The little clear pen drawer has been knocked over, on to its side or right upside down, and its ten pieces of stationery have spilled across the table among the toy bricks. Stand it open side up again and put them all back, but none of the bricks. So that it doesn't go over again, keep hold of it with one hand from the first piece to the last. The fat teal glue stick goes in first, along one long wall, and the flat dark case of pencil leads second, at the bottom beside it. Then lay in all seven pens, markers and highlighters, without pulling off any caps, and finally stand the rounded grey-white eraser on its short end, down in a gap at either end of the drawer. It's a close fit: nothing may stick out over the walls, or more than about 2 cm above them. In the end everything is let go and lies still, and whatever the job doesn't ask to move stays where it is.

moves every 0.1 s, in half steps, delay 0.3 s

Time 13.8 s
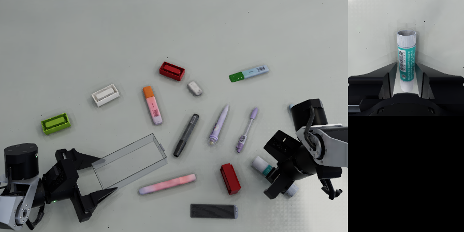C560 R556680312487598512431500428028 L461677313575553540453500588072

R496422506502500498493
R465408514504486500493
R435414514502472500490
R393448511496454500490
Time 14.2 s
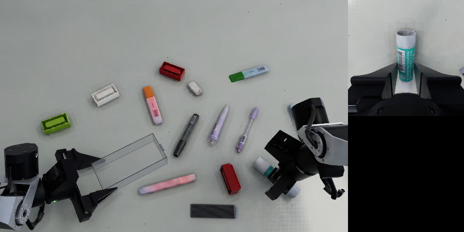C560 R556676310487599510431498428026 L461677313575553540453500588072

R365476511494442502490
R349498512492434501490
R347504510490436501490
R345504514492436501490
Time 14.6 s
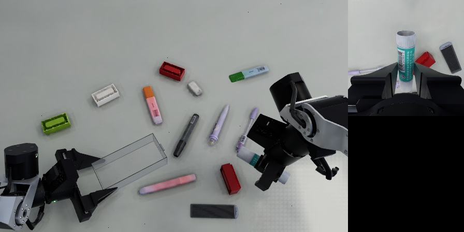C560 R541663313485599506449497414026 L461677313575553540453500588072

R343504514492436501490
R341504516492436501490
R341506516492436501490
R353506512492440499490
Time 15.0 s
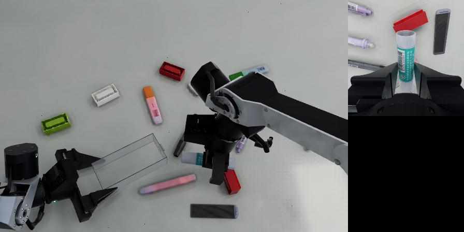C560 R512663315483598494492492401026 L461677313575553540453500588072

R363508509492444499490
R406520504492460499490
R440534500494474498490
R474554496496488496490
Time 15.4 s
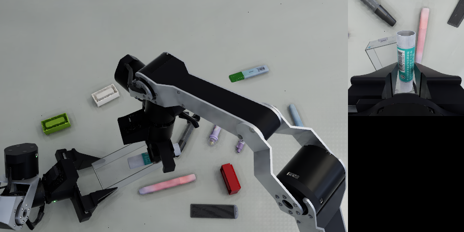C560 R484663317489598482534487407026 L461677313575553540453500588072

R494566496
R502562498
R504556494
R502538496
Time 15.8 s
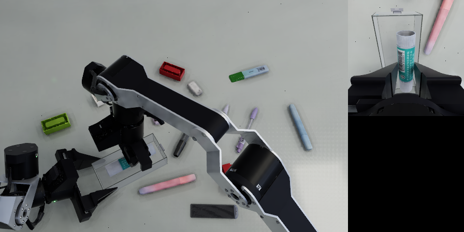C560 R473670317492597478549484414026 L461677313575553540453500588072

R502522498500500500490
R502510498
hold
hold
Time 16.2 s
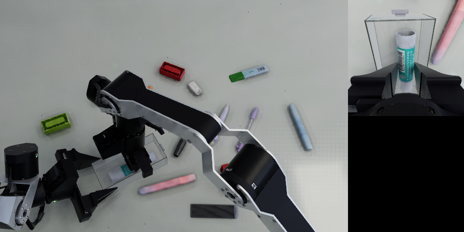C560 R473679317493597477549483414026 L461677313575553540453500588072

hold
R500502498500500500514
hold
R498486502
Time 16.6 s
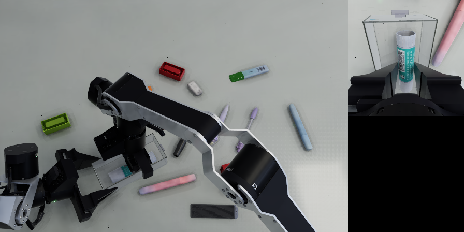C560 R473680317492597477549484414026 L461677313575553540453500588072

R496470504502500500495
R500438502500500500494
R498412504500500502495
R516416493502504500500
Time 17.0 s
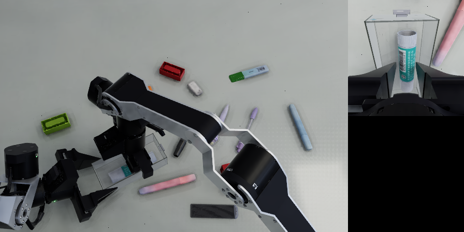C560 R473679317492597477549484414034 L461677313575553540453500588072

R539436479504510496500
R579472455507522490525
R602498445511530489525
R619508434513534487515
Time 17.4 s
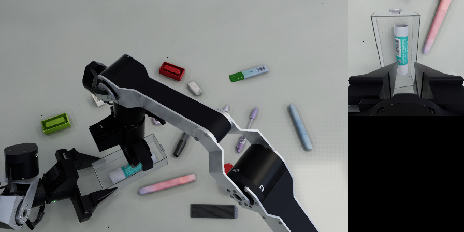C560 R475666315493597477547483414030 L461677313575553540453500588072

R627508432515536489500
R629508430515536491500
R627508432515536491500
R606520443514532493500
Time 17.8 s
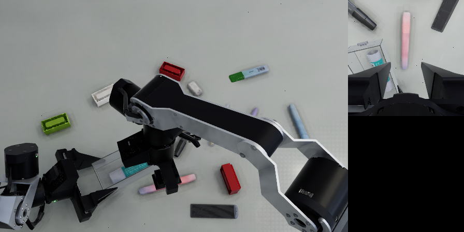C560 R492666306497599485528487405054 L461677313575553540453500588072

R587532452512528495500
R554534473510518499500
R527532490506508500500
R506518500504504502500
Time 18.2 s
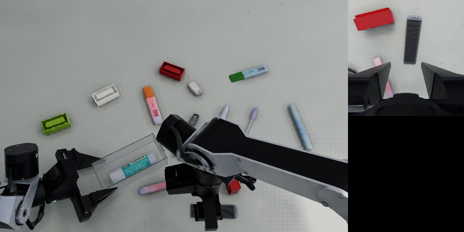C560 R514669295500600495504495400054 L461677313575553540453500588072

R502506502
hold
hold
hold
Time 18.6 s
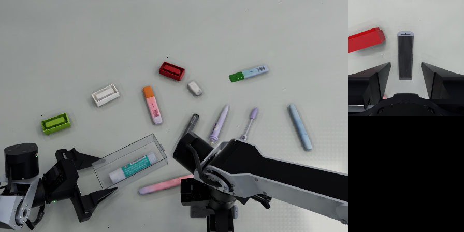C560 R519674292501600498499498400054 L461677313575553540453500588072

hold
hold
hold
hold
R500514498
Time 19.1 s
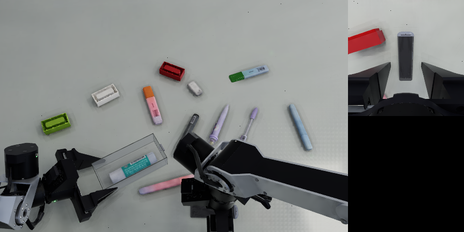C560 R520674292500600499498499400054 L461677313575553540453500588072

R502530498498500498500
R504540496498500498494
R502546496498500498494
R502530496498500498486
R504516496498500498486
R502506498498500498486
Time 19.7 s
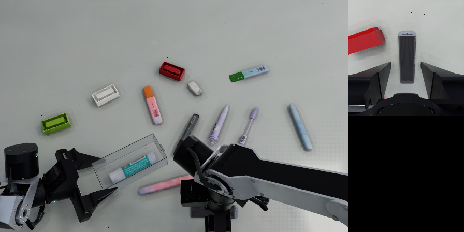C560 R519679293499600500497500400051 L461677313575553540453500588072

R502504498498500498486
R500498500500500500486
R498494502500500502486
R494454504502498502493
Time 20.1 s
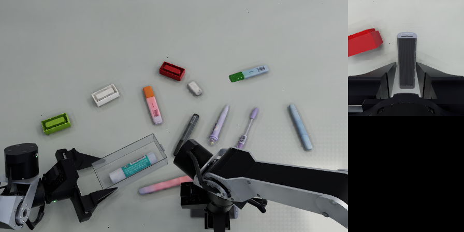C560 R519681293499600500497500400032 L461677313575553540453500588072

R490416505502498502493
R456406525508488505493
R427418541512480507490
R394456561516468507490
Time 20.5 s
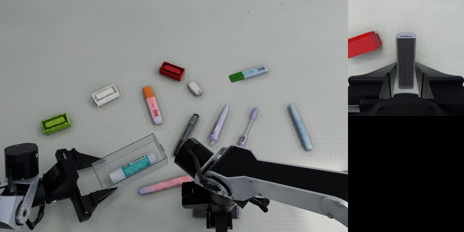C560 R520677292501600498497498400030 L461677313575553540453500588072

R373486574520460505490
R361504579520458505490
R356506581522458505490
R366506579522460505490
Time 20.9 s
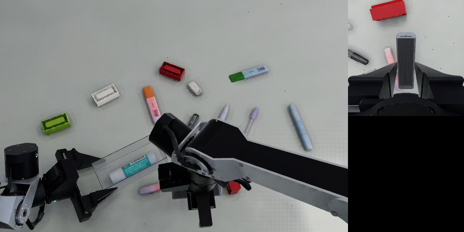C560 R506664301497600507512508401030 L461677313575553540453500588072

R375506572520462503490
R417522547512476501490
R450538527506486500490
R481552509502492498490
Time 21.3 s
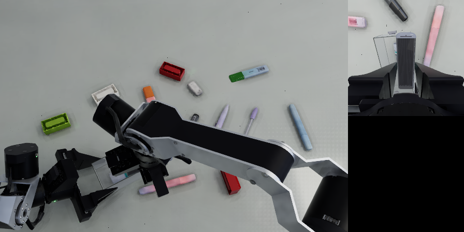C560 R480664317490597520539523411030 L461677313575553540453500588072

R492558503
R498548500
R500540498
R500540496
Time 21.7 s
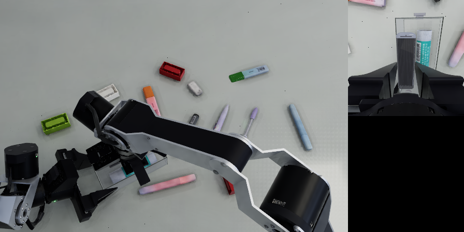C560 R470670323486596524546528416030 L461677313575553540453500588072

R502542494
R502542494
R503542492
R503540492496496496490
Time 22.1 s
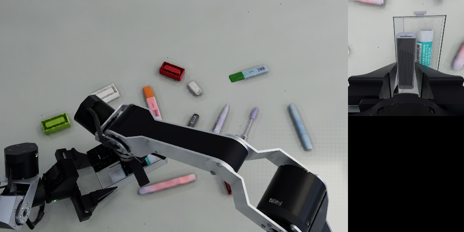C560 R470672323485595526546530416030 L461677313575553540453500588072

R503540492496496496490
R503540492496498496490
R507540490494498494490
R507540490494498494490
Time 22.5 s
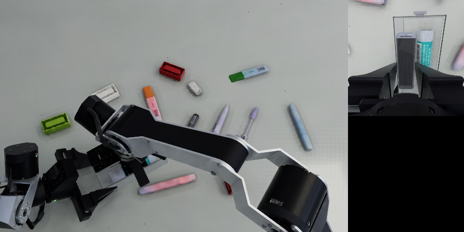C560 R470672324484595527546531417030 L461677313575553540452500588072

R507540490494498494490
R507540490494498494490
R507540490494498494490
R507540490494498494490
R507540490494498494490
R507540490494498494490
R500500500500500500490
hold
R500504498
R500504498
R500504498
R500504498
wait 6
R500498498496500498490
R498492496494498496490
R501494490494498496490
R505498484
R505506488
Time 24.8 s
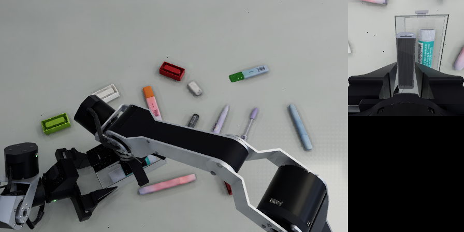C560 R469672324485595527546531417030 L461677313575553540453499588072

R505512490
R500516496
R500518500
R500526498
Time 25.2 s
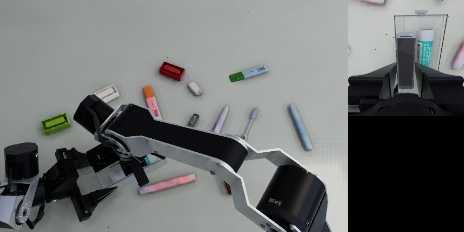C560 R470672323485595526546530417030 L461677313575553540453499588072

R500532498
R500538496
R500542496
R502542494
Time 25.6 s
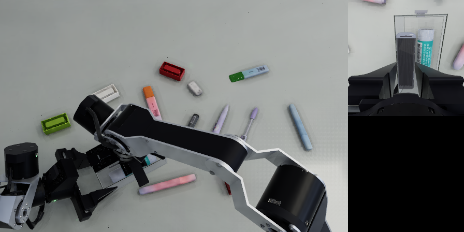C560 R469672323485595526546530417030 L461677313575553540453500588072

R505542492494498496490
R505542492494498496490
R505542492494498494490
R505542492494500494490
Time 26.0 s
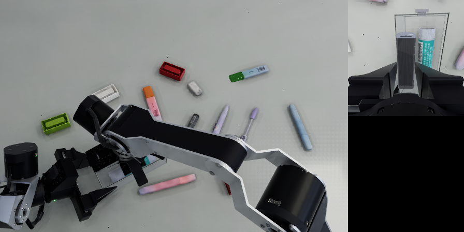C560 R469672324484595527546531417030 L461677313575553540452500588072

R507540492494500494490
R507542492494500494490
R507542492494498494490
R507540492494498494490
R507542492494500494490
R507542492494500494490
R507542492494500494490
R507540492494500494490
R500500500500500500490
hold
R500504498
R500504498
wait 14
R502504500
R500498500
R500490502
R500482502
R498474504498500498490
R502480496489498491490
R500482494481498491490
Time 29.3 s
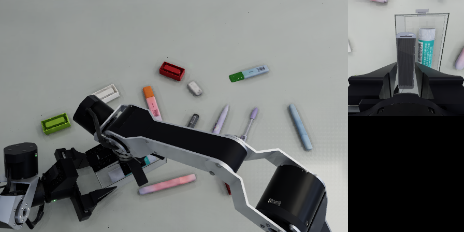C560 R469672324484595527546531417030 L461677313575553540453499588072

R503486492481500491490
R507490492483502491490
R502488494490500495490
R498488502
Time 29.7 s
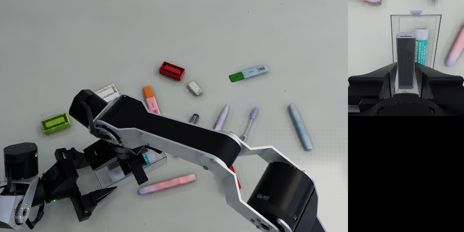C560 R470671321491598517549519415030 L461677313575553540453499588072

R496486504
R496486504
R498486502
R498486502
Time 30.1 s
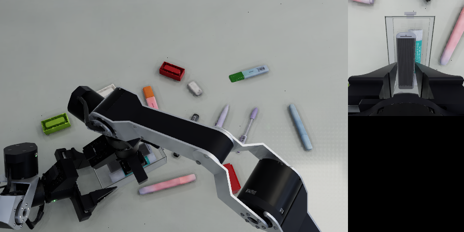C560 R471671320495599511549512414030 L461677313575553540453499588072

R498488502
R498490502
R498492502
R500496500
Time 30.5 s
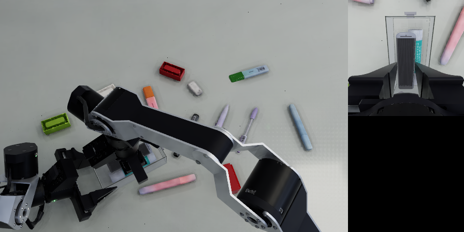C560 R471671320495599510549511414030 L461677313575553540453499588072

R500498500
hold
hold
hold
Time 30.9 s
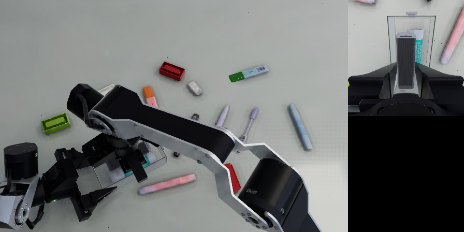C560 R471670321494599511549512414030 L461677313575553540453499588072

R500504500
R500508500
R500518500
R502526500
R502526500506500502490
R502524500512500505490
R502518502516500507490
R500516504519500509490
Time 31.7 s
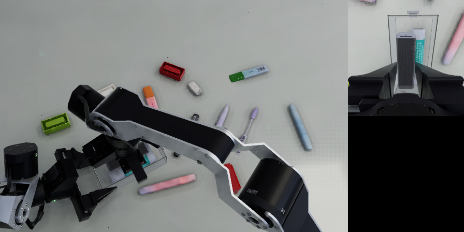C560 R470672321493599512549514414030 L461677313575553540453499588072

R500516502514502505490
R500516500506502502490
R500512500
R502508500
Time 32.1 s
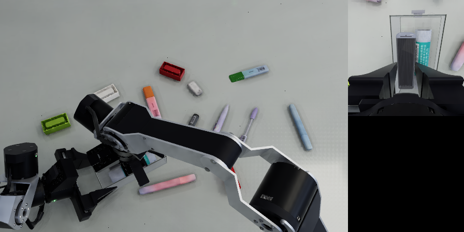C560 R470674323486596523548526416030 L461677313575553540453500588072

R502506500
R500506498
R500504498
R500504500
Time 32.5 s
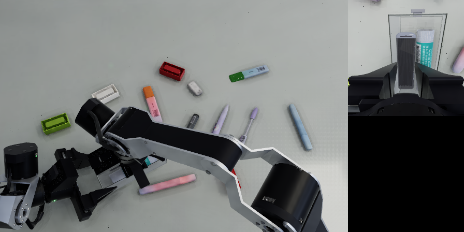C560 R470675323485596524547528417030 L461677313575553540453500588072

R502504500
R502504500
R500504500
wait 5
R500506498
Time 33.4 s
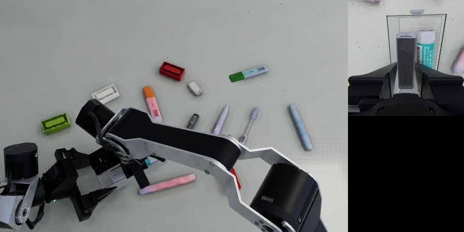C560 R470676323486596524547528416030 L461677313575553540453500588072

R502512498
R502510500
R502506500
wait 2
R500502498500498500514
hold
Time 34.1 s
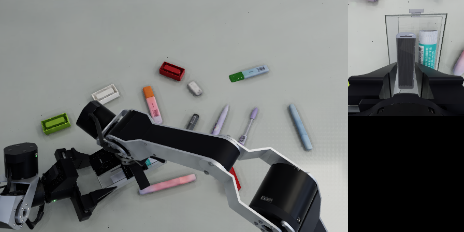C560 R470677323486596525547528416030 L461677313575553540453500588072

R498482500
R496464502502500502500
R500432502
R502404502502502502496
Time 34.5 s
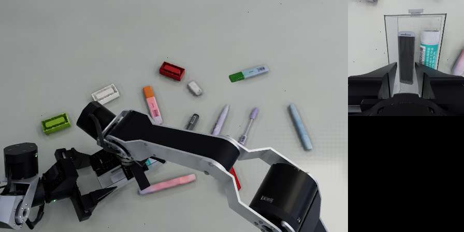C560 R470677323486596524547528416032 L461677313575553540453500588072

R506416526501528510494
R511448547499552516500
R525484572493578520516
R533504584490594523516
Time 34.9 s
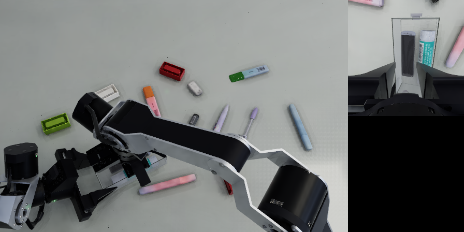C560 R471667322487596524544527414035 L461677313575553540453500588072

R532514590490598525509
R530512590492598528500
R526510588492600530500
R528510588492600530500
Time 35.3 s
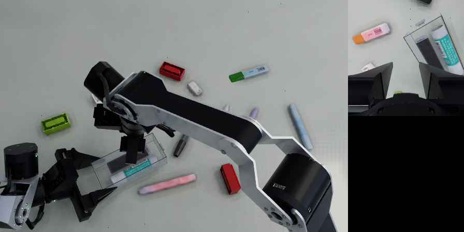C560 R476664336487595527484525404047 L461677313575553540453500588072

R525520580492590526500
R523532570494580524500
R513538543497550516500
R505538522497524508500
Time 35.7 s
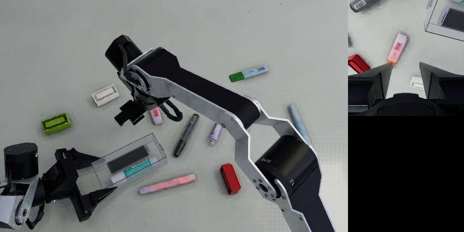C560 R482667352489595530420510440047 L461677313575553540453500588072

R499520508500510504500
R498506504
R498496502
R498494500
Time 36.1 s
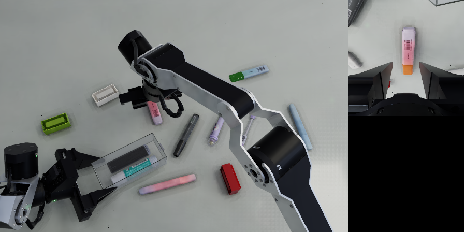C560 R485674360490595531405500469047 L461677313575553540453500588072

R498492500
R498494500
R498492502
R498494502
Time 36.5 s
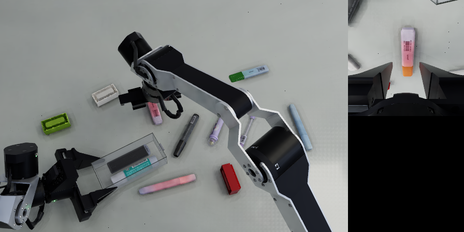C560 R485675360490594531405500470047 L461677313575553540453500588072

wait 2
R500514498498498500500
R498528496
R496540498500498498495
R498548498500498498495
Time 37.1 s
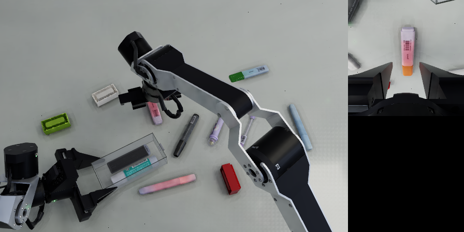C560 R485674360490594532405500470047 L461677313575553540453500588072

R498538496500498498486
R502522494498498498486
R500510498498498498486
R500506500500500498486
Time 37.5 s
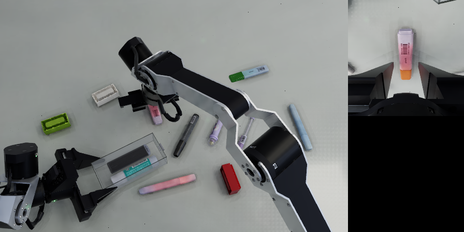C560 R484679361488594533405499470041 L461677313575553540453500588072

R500502500500500498486
R498496502502498500487
R498462502502498500487
R500428500500500500493
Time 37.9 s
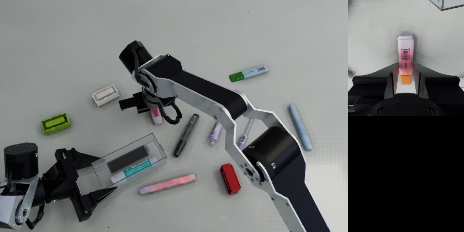C560 R484680360489594532405499469023 L461677313575553540453500588072

R493408486502482498493
R488404473504462498493
R482440443504434494490
R479474424507412492490
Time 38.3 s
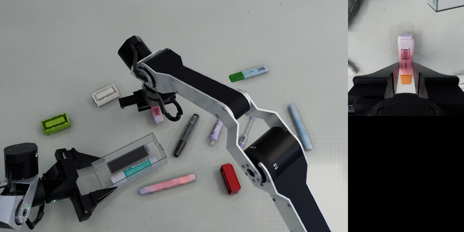C560 R485674359490595530405501467022 L461677313575553540453500588072

R478498412509404493490
R478502412510404495490
R478500414516402497490
R475494418520402499490
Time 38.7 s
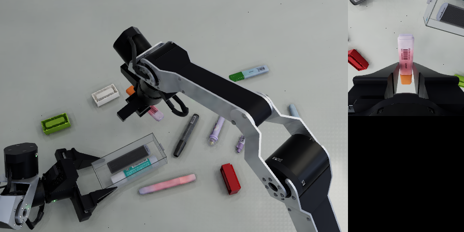C560 R480663349478594527434507425022 L461677313575553540453500588072

R475494418522404501490
R475496420524406504490
R482506439520428503490
R489514453516448503490
